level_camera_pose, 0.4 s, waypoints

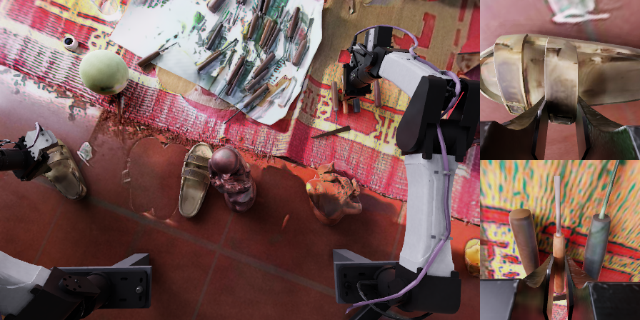R 359 814 339, 0 98 20, 100 0 0, 11. L -573 775 103, 27 94 20, 62 -1 -79, 28. Camera 835, 1 99 15, 100 -1 0
R590703335500598520600500500011 L357694276527594520562499421028

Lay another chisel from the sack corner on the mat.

R591703335500598519600499501028 L357693276527594520562499421050
